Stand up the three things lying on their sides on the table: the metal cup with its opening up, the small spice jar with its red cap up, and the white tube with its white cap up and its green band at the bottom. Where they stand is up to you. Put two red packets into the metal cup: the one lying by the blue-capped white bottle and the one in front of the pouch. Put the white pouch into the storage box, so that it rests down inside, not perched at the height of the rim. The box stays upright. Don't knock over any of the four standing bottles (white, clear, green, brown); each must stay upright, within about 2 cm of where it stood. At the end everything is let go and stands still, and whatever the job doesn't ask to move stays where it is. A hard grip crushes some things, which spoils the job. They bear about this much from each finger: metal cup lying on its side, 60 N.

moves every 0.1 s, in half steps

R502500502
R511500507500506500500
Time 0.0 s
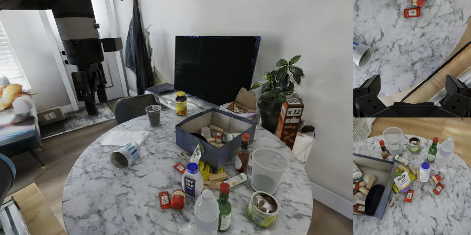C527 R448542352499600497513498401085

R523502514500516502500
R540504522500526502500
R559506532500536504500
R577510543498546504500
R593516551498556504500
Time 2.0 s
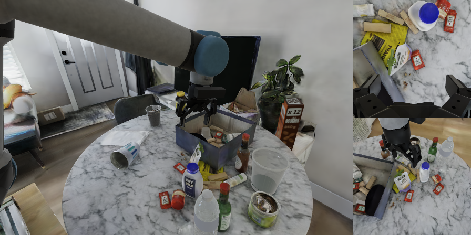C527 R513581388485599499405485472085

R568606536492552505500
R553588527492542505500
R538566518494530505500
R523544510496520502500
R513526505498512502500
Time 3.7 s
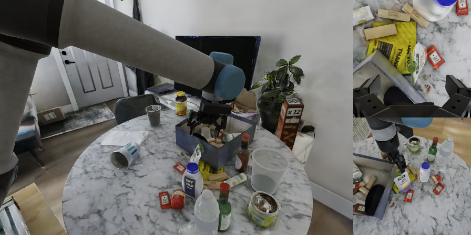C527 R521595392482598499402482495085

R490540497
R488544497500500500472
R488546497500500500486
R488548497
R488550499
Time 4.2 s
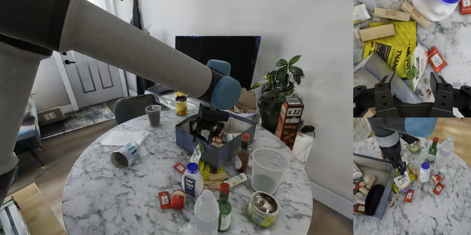C527 R519601392483598499402482495046

R488550499
R490550501
R490546501
R490540503
R490534503
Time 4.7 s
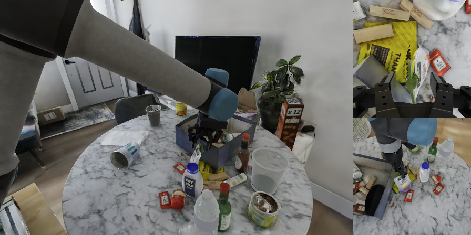C527 R518608391483598499402483495046

R492526503
R492520503
R494514503500500500460
R494510505500500500460
R494506505500500500460
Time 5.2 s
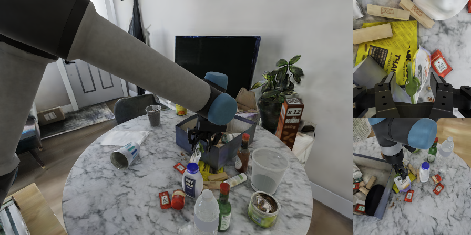C527 R518610391483598499402483495041

R494504505
R494504505500498500464
R496504502500498500478
R496502502500498500481
R498502500500500500481
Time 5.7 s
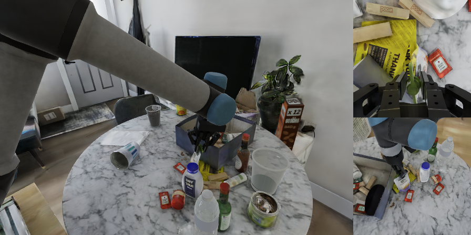C527 R518610392483598499402483495020

R498502500500500500481
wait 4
R500488500
R500476500
R500464500
R502452500
R504444502
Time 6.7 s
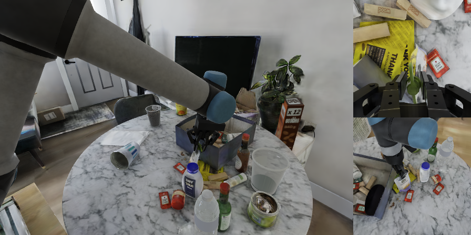C527 R517609391482598499402482495020

R506442501
R506452501
R506462503
R506472503
R506480503
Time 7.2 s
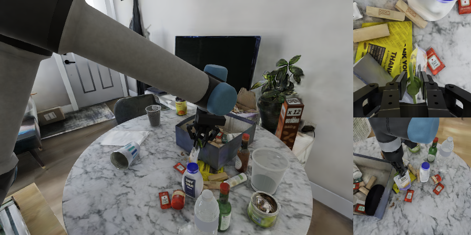C527 R517604391482598499402482495020

R506484503
R506484501
R506486501
R504490502
R504494500
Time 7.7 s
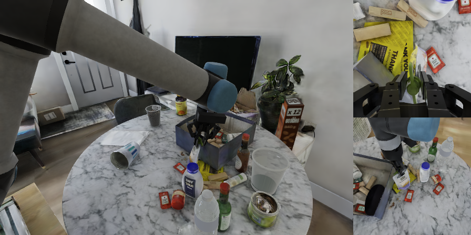C527 R517602392483598499402483495020

hold
hold
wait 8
R500502500498496500490
R502498504494488501490
R507492505490474499490
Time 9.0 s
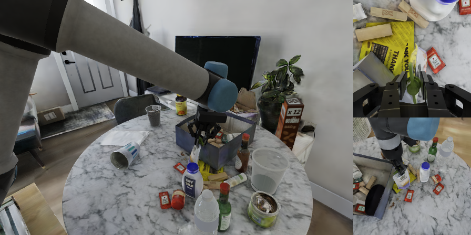C527 R518602392483598498402483494020

R513482511486456499490
R518470516480438498490
R522458522474422501490
R527444528468408501490
R529432533462396506490
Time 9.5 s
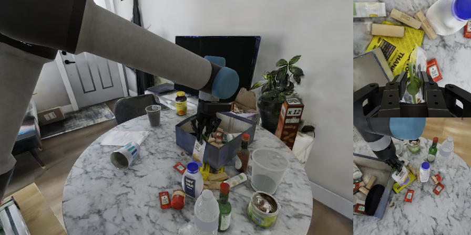C527 R521597393486597482409481464020

R530420539459386508490
R531408545455380512490
R529398549451376517490
R525390554450376521490
R522386558448380523490
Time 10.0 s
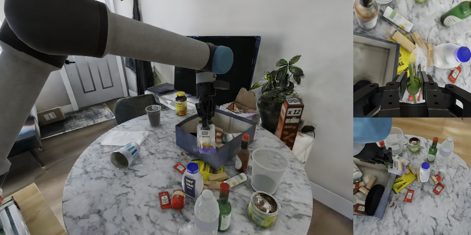C527 R526584399499590455446462425020

R518384561446386525490
R514388561448394525490
R510394559450406525490
R507406554456420522490
R502422546462434520490
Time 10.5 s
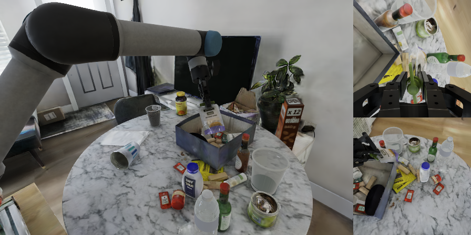C527 R528568407517577438495438422020

R502442536471452515490
R498462524481470510490
R498476516488482505490
R497486510494490503490
R499492508
